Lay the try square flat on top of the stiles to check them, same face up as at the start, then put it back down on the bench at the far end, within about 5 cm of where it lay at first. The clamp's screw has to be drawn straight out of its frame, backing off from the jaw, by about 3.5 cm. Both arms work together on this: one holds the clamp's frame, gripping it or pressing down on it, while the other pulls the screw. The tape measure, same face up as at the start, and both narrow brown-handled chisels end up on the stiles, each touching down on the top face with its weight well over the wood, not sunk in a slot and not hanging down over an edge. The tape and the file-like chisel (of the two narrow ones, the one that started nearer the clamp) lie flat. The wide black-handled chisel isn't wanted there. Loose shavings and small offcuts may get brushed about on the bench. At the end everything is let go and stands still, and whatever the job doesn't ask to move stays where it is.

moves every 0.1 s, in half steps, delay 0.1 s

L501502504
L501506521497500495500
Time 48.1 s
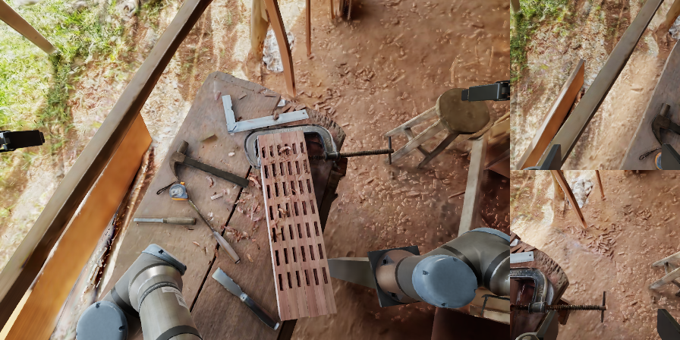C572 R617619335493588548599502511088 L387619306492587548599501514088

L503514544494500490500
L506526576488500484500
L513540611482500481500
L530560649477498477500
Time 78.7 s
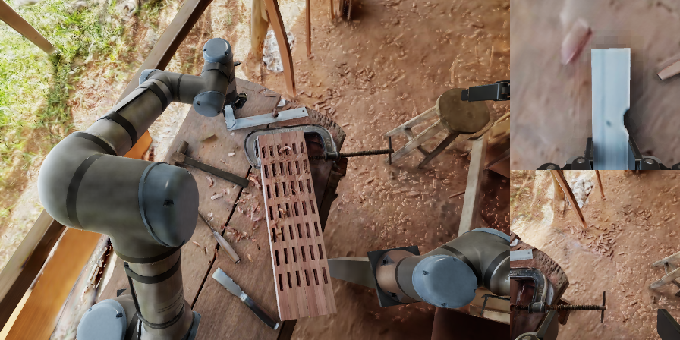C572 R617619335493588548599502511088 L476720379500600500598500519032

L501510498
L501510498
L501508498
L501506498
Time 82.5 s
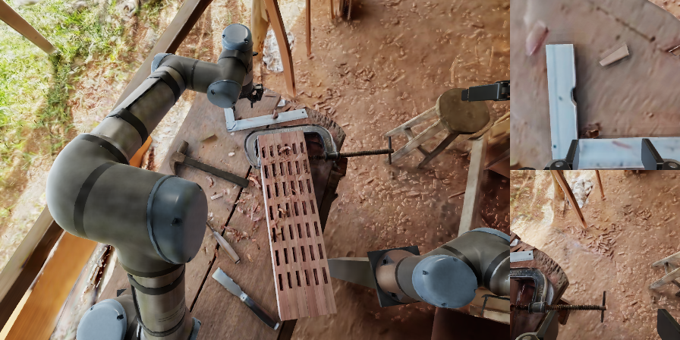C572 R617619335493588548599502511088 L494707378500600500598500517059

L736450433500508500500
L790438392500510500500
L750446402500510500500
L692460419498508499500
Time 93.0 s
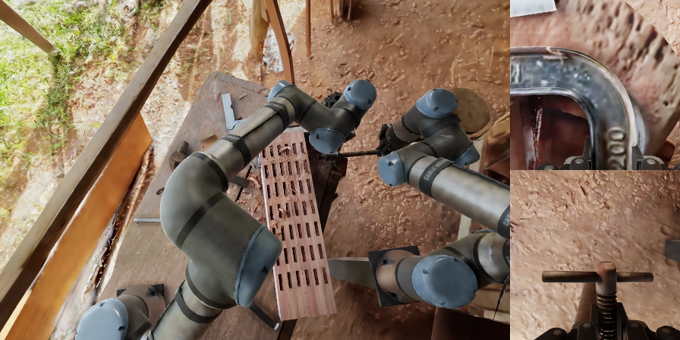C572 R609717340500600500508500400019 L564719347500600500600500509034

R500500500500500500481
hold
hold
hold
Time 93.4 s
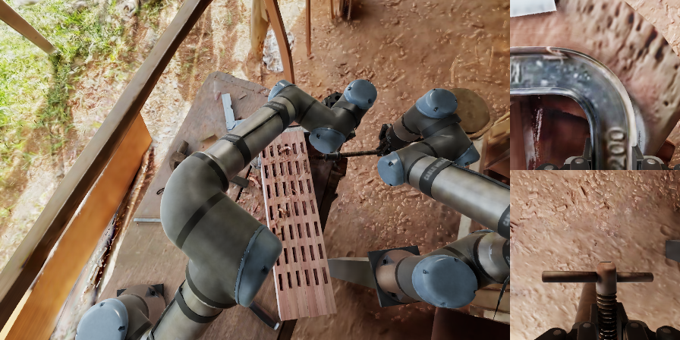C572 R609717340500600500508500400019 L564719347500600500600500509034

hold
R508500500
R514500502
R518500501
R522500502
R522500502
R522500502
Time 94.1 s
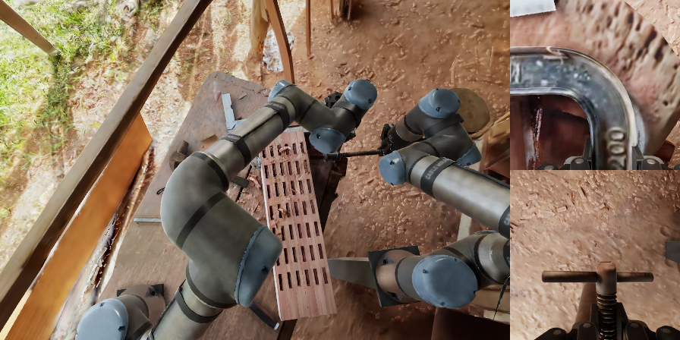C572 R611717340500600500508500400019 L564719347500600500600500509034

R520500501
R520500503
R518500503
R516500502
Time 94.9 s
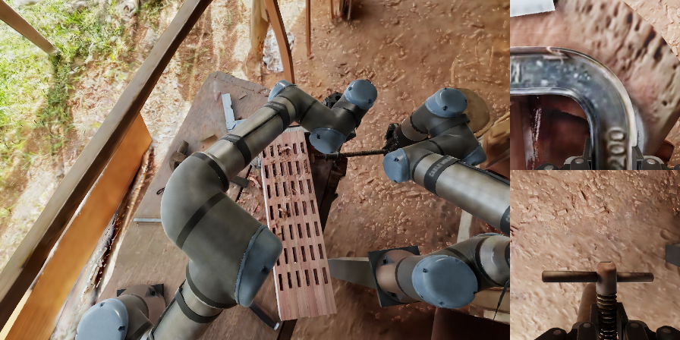C572 R615717340500600500508500400019 L564719347500600500600500509034

R510500501
R510500501
R510500501
R510500501
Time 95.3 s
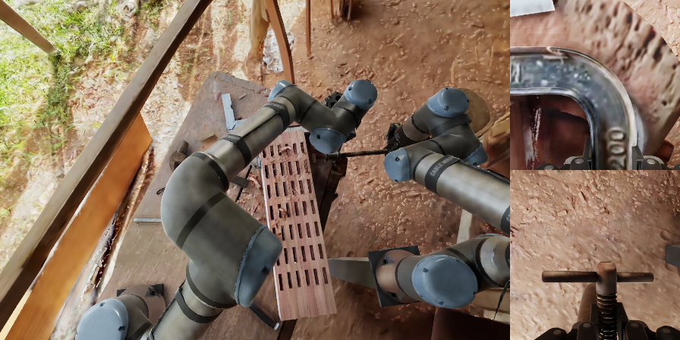C572 R616717340500600500508500400019 L564719347500600500600500509034

R510500501
R510500501
R510500501
R510500501
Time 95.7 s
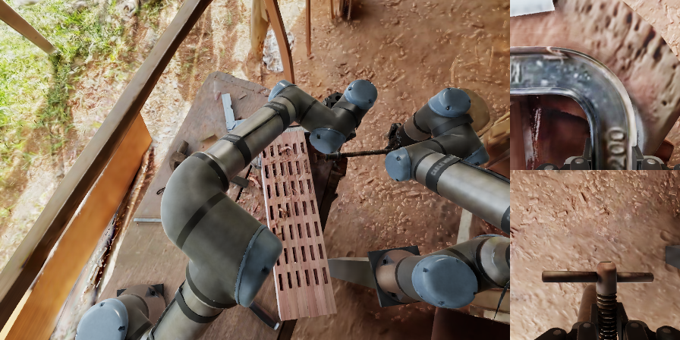C572 R617717340500600500508500400019 L564719347500600500600500509034

R510500501
R508500502
R506500502
R506500502
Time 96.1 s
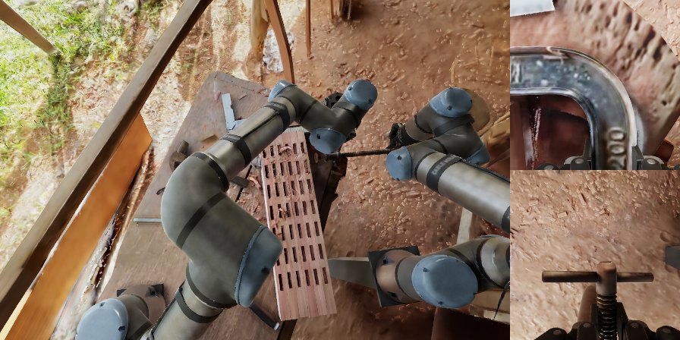C572 R618717340500600500508500400019 L564719347500600500600500509034

hold
hold
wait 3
R502500501500500500531 L498498501500500500524
R502500501500500500531 L498498501500500500524
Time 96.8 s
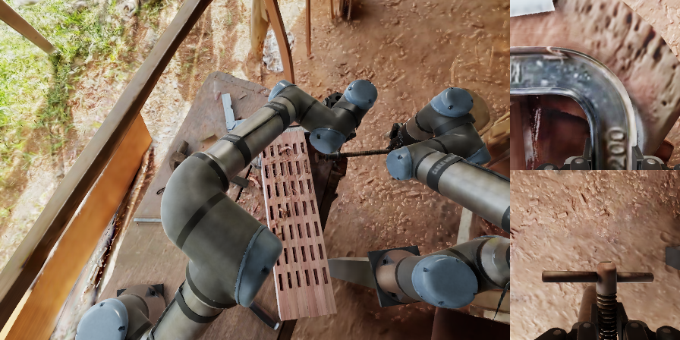C572 R618717341500600500508500400019 L564719347500600500600500509034

R502500501500500500531 L498498501500500500524
R500498500500500500531 L498498501500500500524
R500486500500500500528 L498486499500500500523
R500474500500500500511 L497478497498500501508
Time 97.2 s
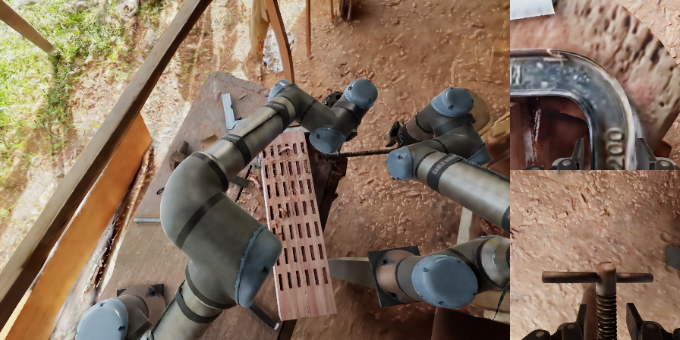C572 R618717341500600500508500400045 L565718348500600501600500509054

R500462500 L497468497
R499456502 L497460497
R499452502 L499456498
R499450502 L499454498
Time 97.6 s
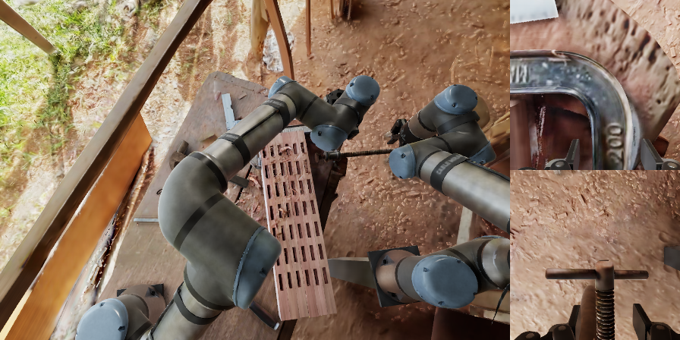C572 R618713340500600500508500400050 L564715348500600500600500509058

R499454502 L499458498
R500454500 L499458498
R500452500 L499458498
R500452500 L499456498
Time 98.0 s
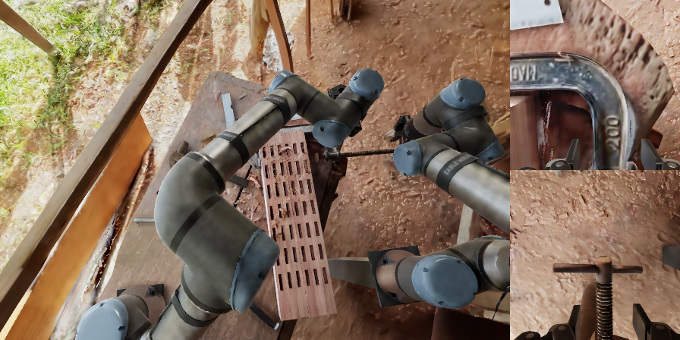C572 R618708341500600500508500400050 L564709348500600500600500509058

R499450502 L499454498
R499448502 L499454498
R499448502 L499452498
R500452500 L499456498
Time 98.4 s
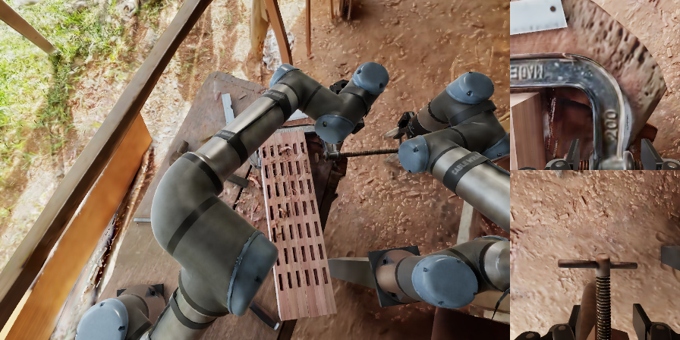C572 R618702341500600500508500400050 L564703348500600500600500509058

R500464500 L499468498
R500476500 L499480498
R500486500 L499490498
R499492502 L499496498
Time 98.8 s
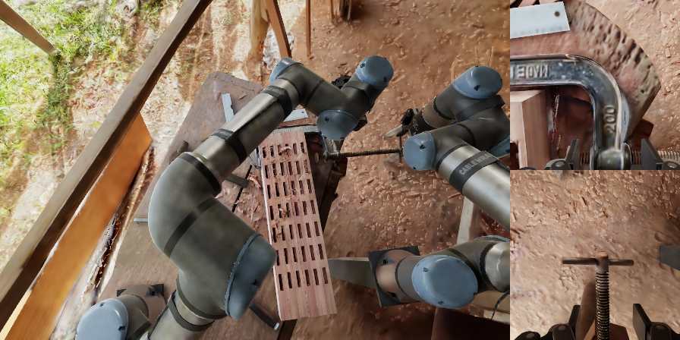C572 R618698340500600500508500400050 L564699348500600500600500509058

R499496502
hold
hold
hold
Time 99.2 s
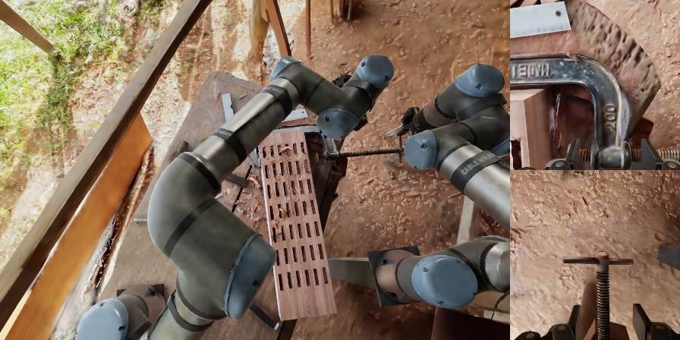C572 R618697341500600500508500400050 L564698347500600500600500509058

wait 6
L497500497
L486494492500498500500
L471486486500494500500
L451472474500490500500
L429460462500486500500
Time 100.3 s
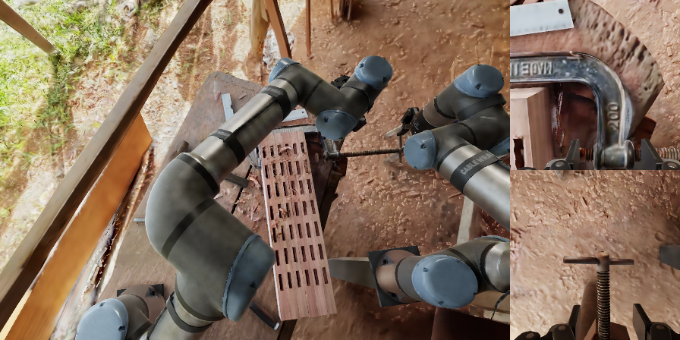C572 R618697341500600500508500400050 L563698347500600500600500510058

L407454446500480500500
L386448430500476500500
L366448412500472500500
L350452395500470500500
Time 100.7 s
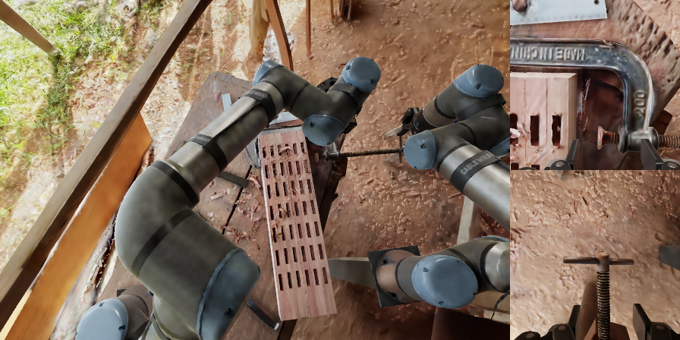C572 R618697341500600500508500400050 L552693341499600499599501517058

L337458377502468499500
L325468357502466499500
L317480341502464499500
L313494327500462500500
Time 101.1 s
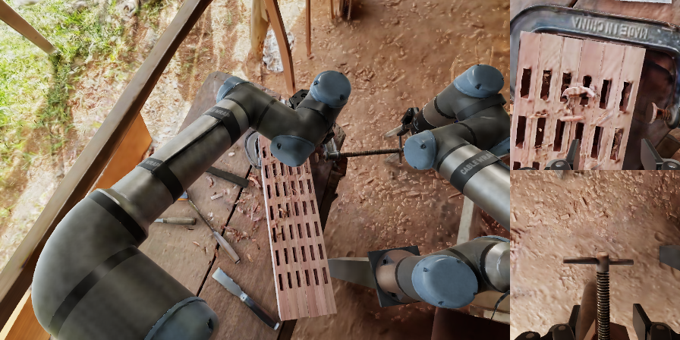C572 R618697341500600500508500400050 L534688327500600500596500530058

L312510316500462500500
L357514355500470500500
L360526350500472500500
L364538345500472500500
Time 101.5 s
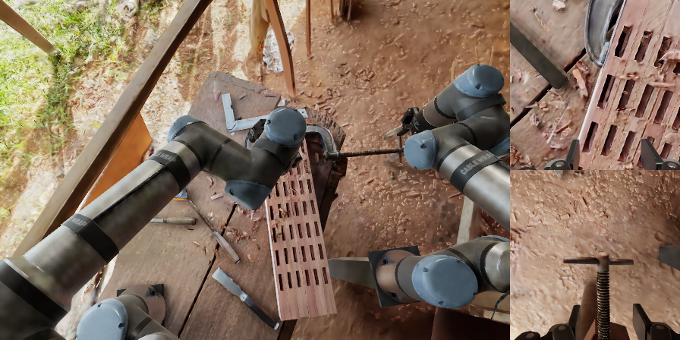C572 R618697341500600500508500400050 L512688307500600500590500543058

L357550333500470500500
L357562324500468500500
L363570326500468500500
L375574334500470500500
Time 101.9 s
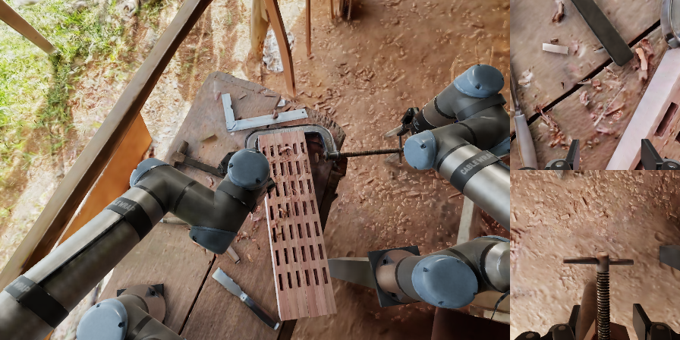C572 R618697341500600500508500400050 L496693288500600500584500554058

L391574350500474500500
L409570370500478500500
L429560396500482500500
L450544424500488500500
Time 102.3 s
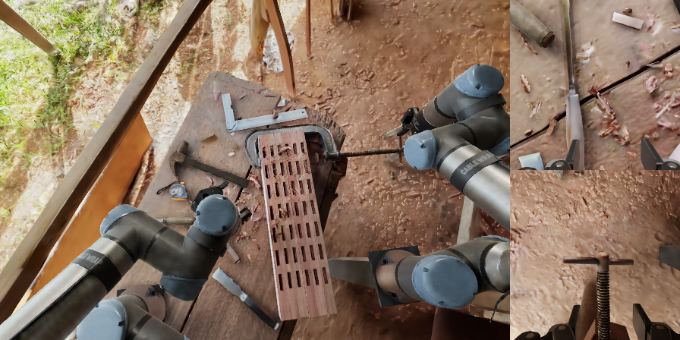C572 R618697341500600500508500400050 L482702269500600500578500563058

L467528452500492500500
L483516472
L491508487
L495504495
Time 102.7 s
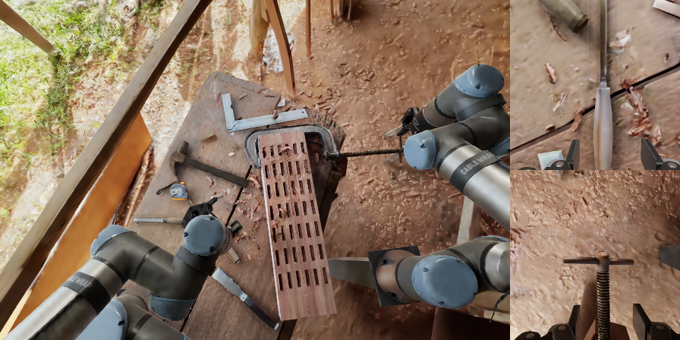C572 R618697341500600500508500400050 L477706262500600500575500566058

hold
hold
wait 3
L500512500500500500492
L500522500500500500492
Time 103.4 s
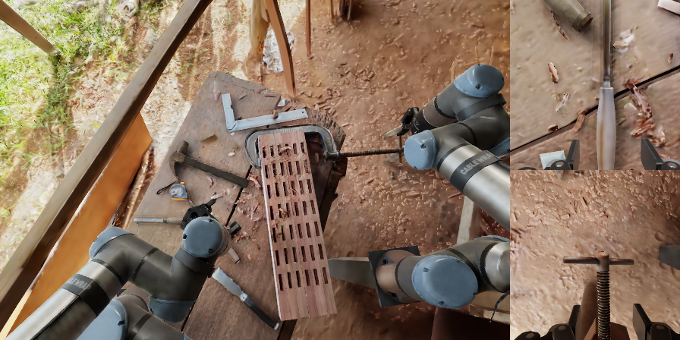C572 R618697341500600500508500400050 L477707261500600500575500567058

L500532500500500500492
L500536500
L501536498
L501536498
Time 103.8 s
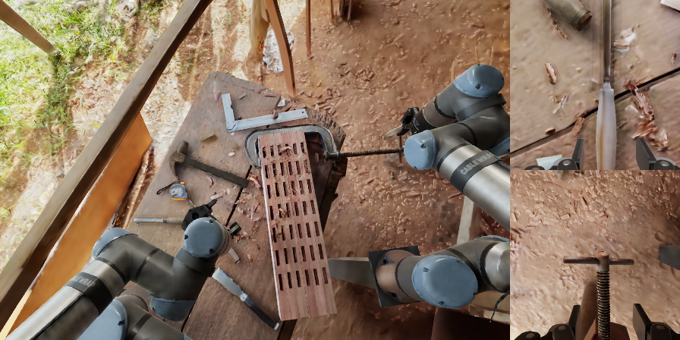C572 R618697341500600500508500400050 L477710261500600500575500567050

L501530498
L501528498
L501526498
L501524498
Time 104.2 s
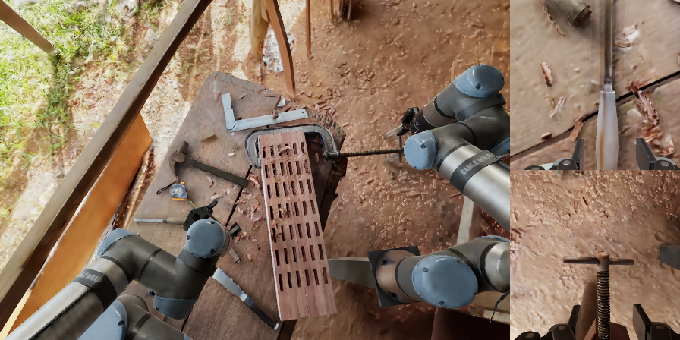C572 R618697341500600500508500400050 L477714261500600500575500567050

L501522498
L500520500
L500518500
L500516500
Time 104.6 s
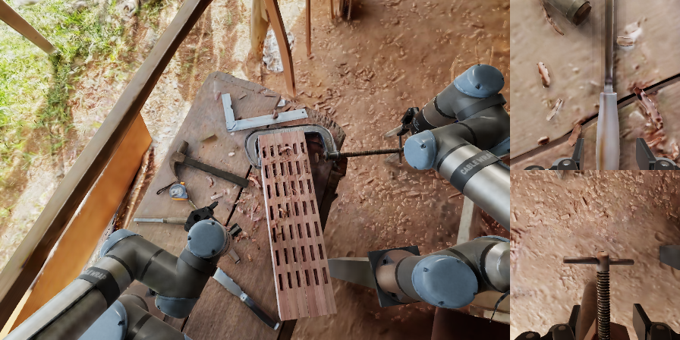C572 R618697341500600500508500400050 L477716261500600500575500567050

L500516500
L501514498
L499514498
L499512498
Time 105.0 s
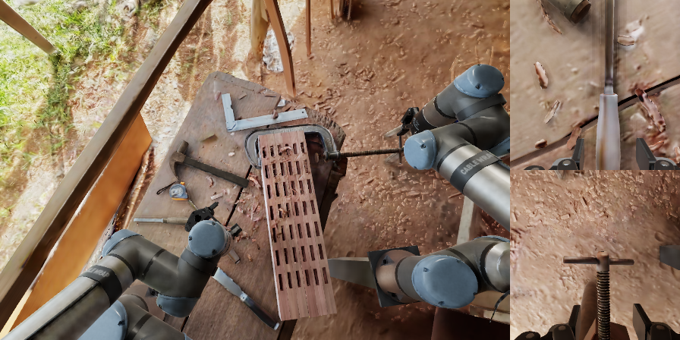C572 R618697341500600500508500400050 L477718261500600500575500567050

L501510498
L500510500500502500500
L500510500
L500510500
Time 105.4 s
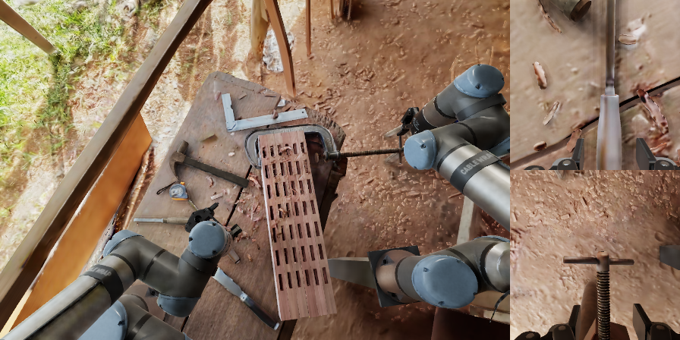C572 R618697341500600500508500400050 L477719261500600500575500567050

L500510500
L500510500
L500510500
L500508500
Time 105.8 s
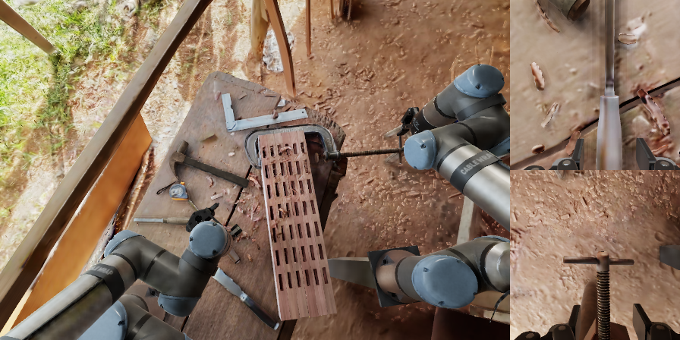C572 R618697341500600500508500400050 L477720261500600500575500566050

L500508500
L501508498
L501506498
L501504498
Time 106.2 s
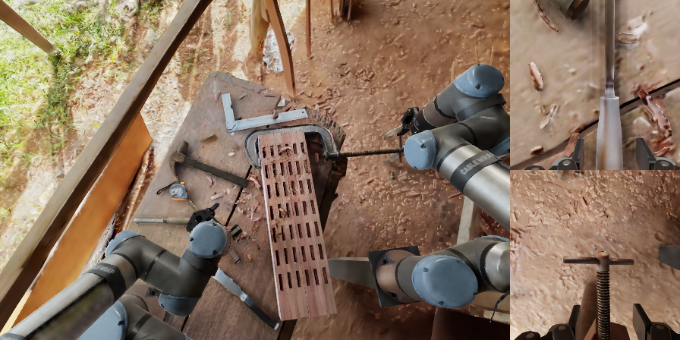C572 R618697341500600500508500400050 L477721261500600500575500566050

hold
hold
hold
L500500500500500500460
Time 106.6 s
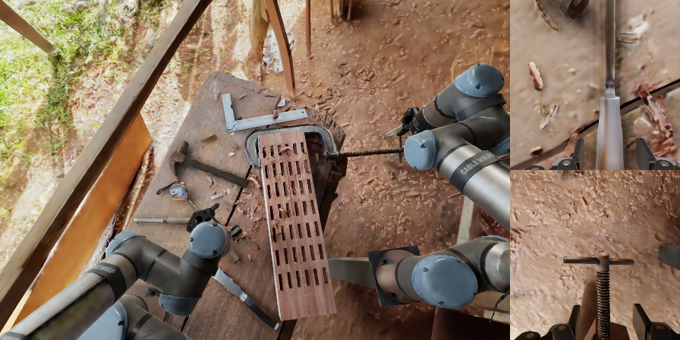C572 R618697341500600500508500400050 L477721261500600500575500566050

L500500500500500500460
L500500500500500500460
hold
L500500500500500500460
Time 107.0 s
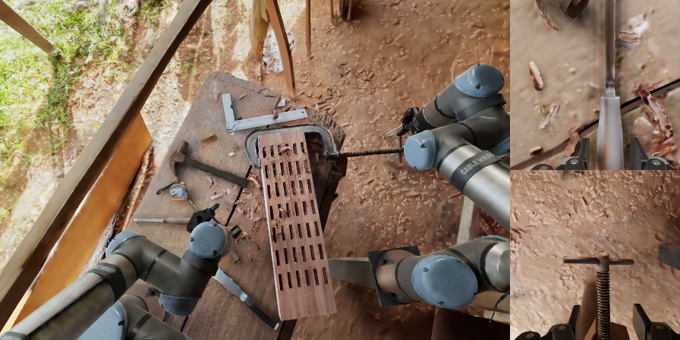C572 R618697341500600500508500400050 L477722261500600500575500566033

L500500500500500500475
L500500500500500500478
L500500500500500500478
L500500500500500500478
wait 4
L500488500
L500476500
L500464500
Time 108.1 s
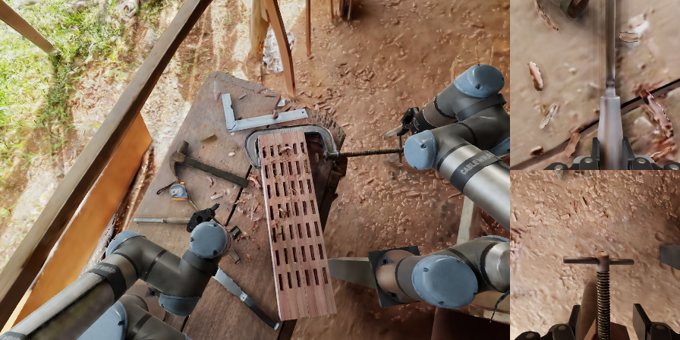C572 R618697341500600500508500400050 L477721261500600500575500566022

L499456502
L499452502
L499452502
L499450502
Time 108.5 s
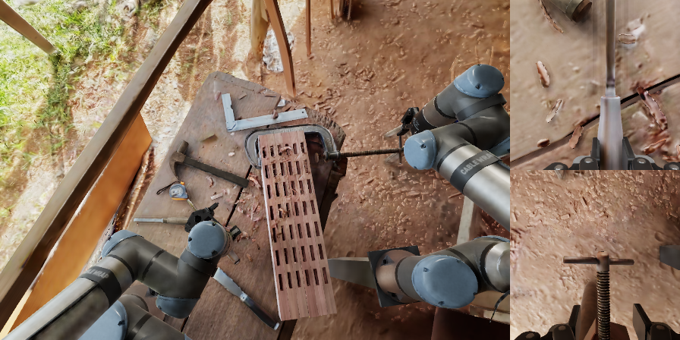C572 R618697341500600500508500400050 L476717261500600500575500566022

L501450502
L501448502
L501448502
L499448502
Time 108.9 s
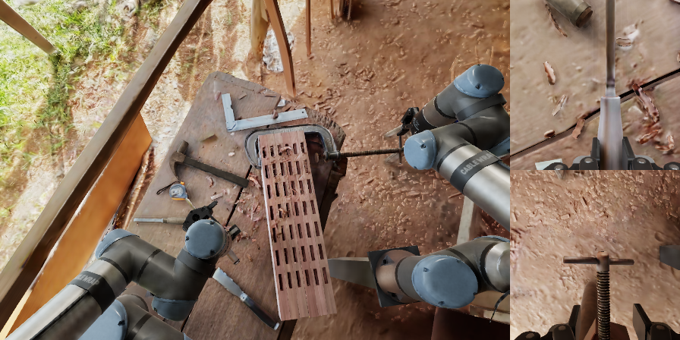C572 R618697341500600500508500400050 L476711261500600500575500566022

L499450502
L499462502
L499474502
L499484502
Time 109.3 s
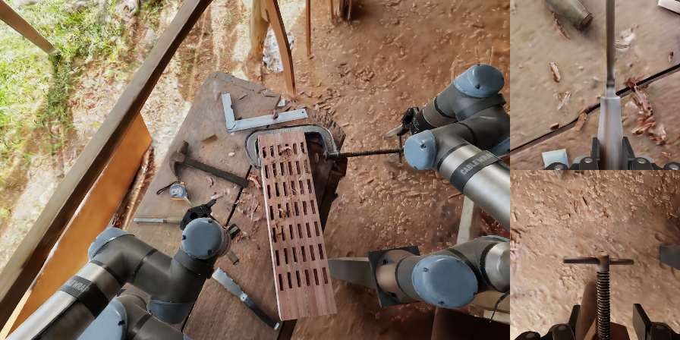C572 R618697341500600500508500400050 L476706261500600500575500566022

L501490502
L501494502
hold
hold
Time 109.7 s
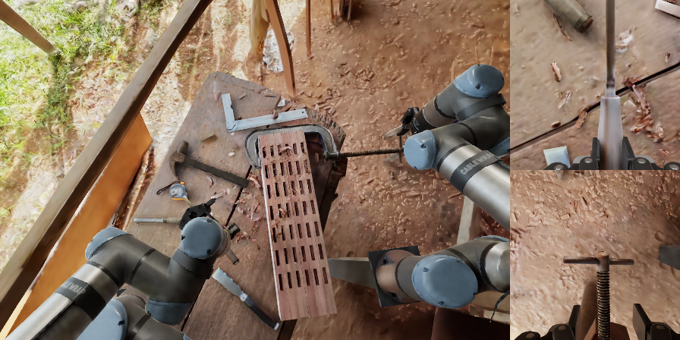C572 R618697341500600500508500400050 L476704261500600500575500566022

hold
hold
hold
hold
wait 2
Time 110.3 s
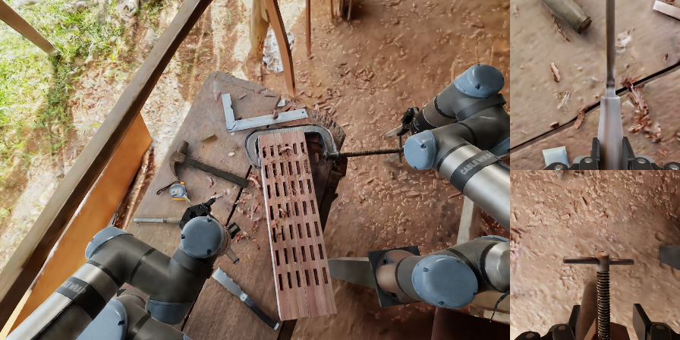C572 R618697341500600500508500400050 L477704261500600500575500566022

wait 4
L512496501
L547482502500504500490
L601466503500508500490
L666450493500514500490
L726442470500518500490
L693454469500514500490
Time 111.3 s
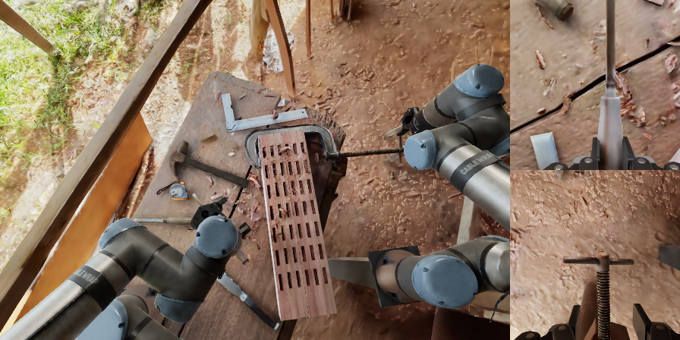C572 R618697341500600500508500400050 L487701261500600500577500564022

L726458439500516500490
L744468404500516500490
L697476415500512500490
L704484390500512500490
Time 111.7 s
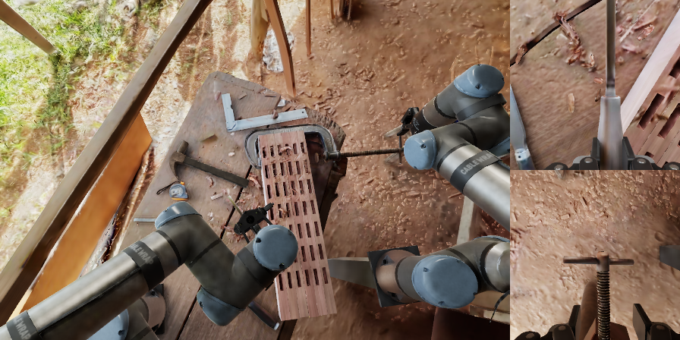C572 R618697341500600500508500400050 L513695255500600500581500559022

L684492380500512500490
L654496391500510500490
L610498416500508500490
L569500446
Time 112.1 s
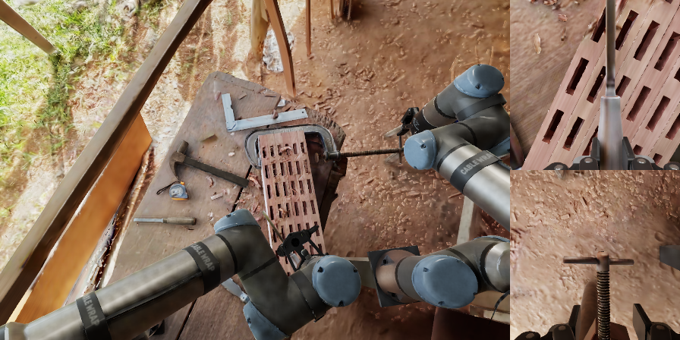C572 R618697341500600500508500400050 L535694242500600500584501554022

L537500471
L518500486
L510500494
L505498497
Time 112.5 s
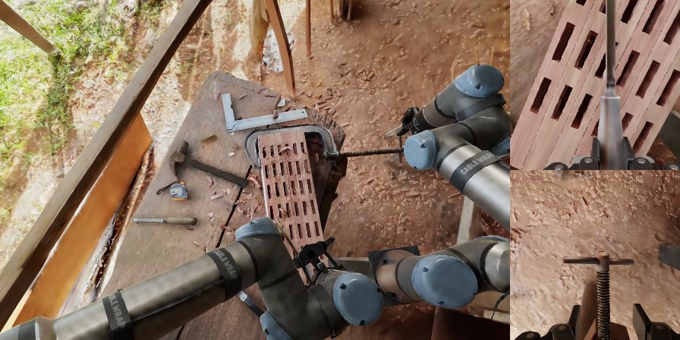C572 R618697341500600500508500400050 L541694237499600500585501553022

hold
hold
hold
hold
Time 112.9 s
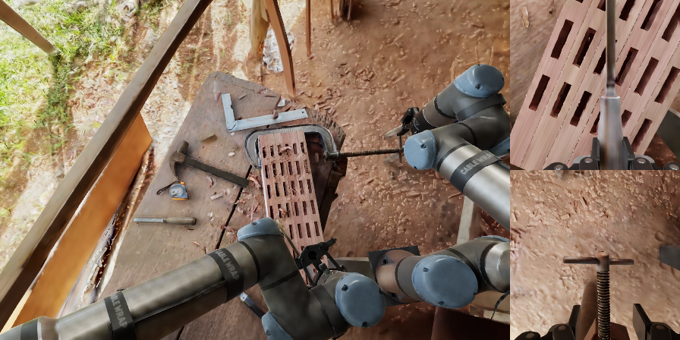C572 R618697341500600500508500400050 L542694237500600500585500553022

hold
L499506502
L499512502
L499518502
L499522502
L500522500
L498522499
L498520499
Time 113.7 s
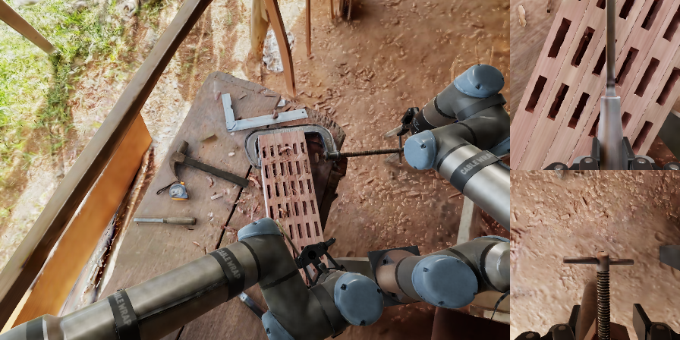C572 R618697341500600500508500400050 L542696237500600500585500553022

L498518499
L498516499
L500516500
L500514500
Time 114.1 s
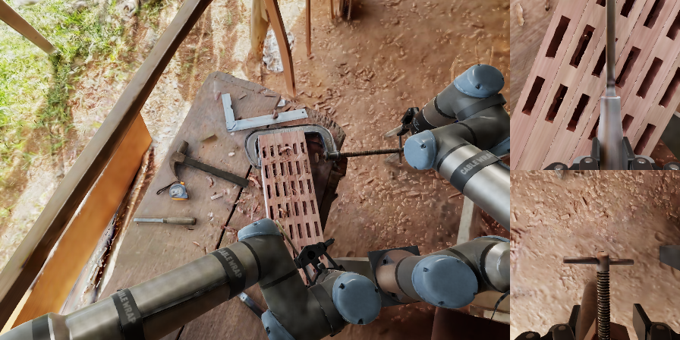C572 R618697341500600500508500400050 L542698237500600500585500553022

L500514500
L500512500
L498512499
L498512499
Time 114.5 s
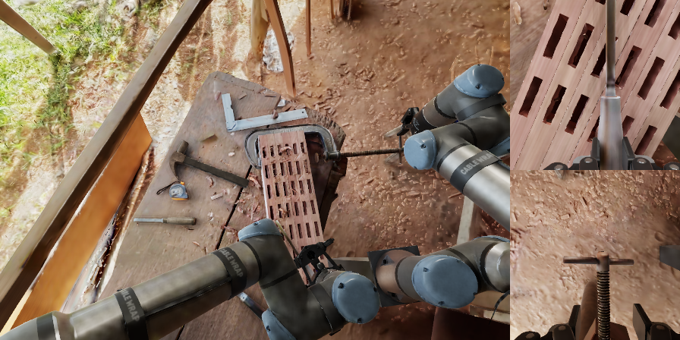C572 R618697341500600500508500400050 L542699237500600500585500553022

L498510499
L498510499
L500510500
L500510500
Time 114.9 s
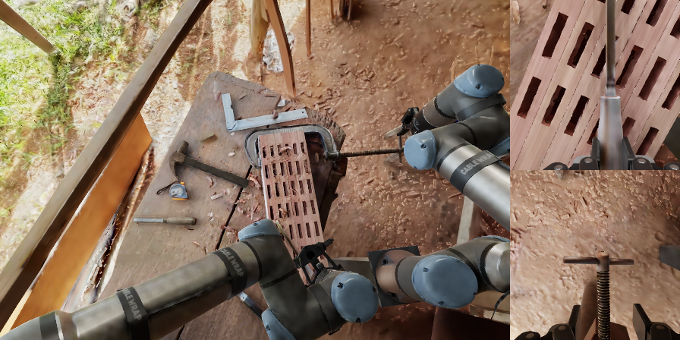C572 R618697341500600500508500400050 L542700237500600500585500553022

L500512500
L498512499
L498510499
L498508499
